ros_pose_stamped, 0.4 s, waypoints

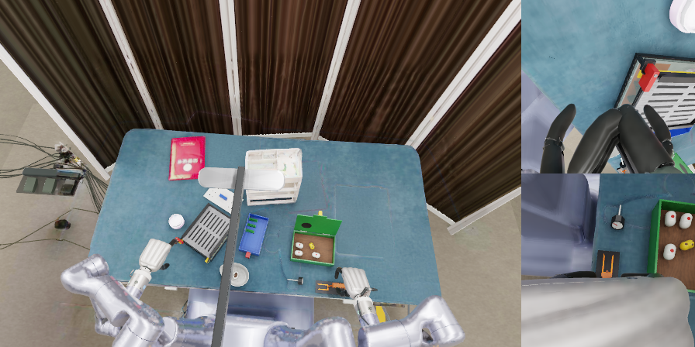R 205 -309 109, -3 53 -85, 100 7 1, 29, tips -13 97 113, -32 118 142, -31 74 86, -43 74 67, -58 71 57. L 263 304 100, 11 -46 -88, 93 -25 25, 75, tips 26 82 133, 44 142 146, 34 77 77, 47 83 63, 62 81 51. Camera 10 -39 1320, 45 3 -89, 8 -100 1
right_pose: {position: {x: 0.2048, y: -0.3093, z: 0.1088}, orientation: {x: -0.652, y: -0.705, z: -0.193, w: 0.199}}
right_gripper: {position: 0.0291}
right_thumb: {thumb_x: -0.0135, thumb_y: 0.0967, thumb_z: 0.1134}
right_index: {index_x: -0.0318, index_y: 0.1177, index_z: 0.1418}
right_middle: {middle_x: -0.0311, middle_y: 0.0740, middle_z: 0.0860}
right_ring: {ring_x: -0.0426, ring_y: 0.0743, ring_z: 0.0670}
right_little: {little_x: -0.0584, little_y: 0.0712, little_z: 0.0572}
left_pose: {position: {x: 0.2626, y: 0.3040, z: 0.1004}, orientation: {x: 0.785, y: 0.568, z: -0.093, w: 0.229}}
left_gripper: {position: 0.0747}
left_thumb: {thumb_x: 0.0259, thumb_y: 0.0819, thumb_z: 0.1329}
left_index: {index_x: 0.0441, index_y: 0.1418, index_z: 0.1455}
left_middle: {middle_x: 0.0337, middle_y: 0.0769, middle_z: 0.0770}
left_ring: {ring_x: 0.0467, ring_y: 0.0834, ring_z: 0.0626}
left_little: {little_x: 0.0616, little_y: 0.0810, little_z: 0.0515}

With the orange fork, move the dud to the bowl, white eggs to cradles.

right_pose: {position: {x: 0.2019, y: -0.3102, z: 0.1020}, orientation: {x: -0.680, y: -0.673, z: -0.206, w: 0.206}}
right_gripper: {position: 0.0345}
right_thumb: {thumb_x: -0.0134, thumb_y: 0.0967, thumb_z: 0.1133}
right_index: {index_x: -0.0317, index_y: 0.1174, index_z: 0.1417}
left_pose: {position: {x: 0.2626, y: 0.3039, z: 0.1003}, orientation: {x: 0.785, y: 0.568, z: -0.093, w: 0.229}}
left_gripper: {position: 0.0794}
left_thumb: {thumb_x: 0.0257, thumb_y: 0.0826, thumb_z: 0.1323}
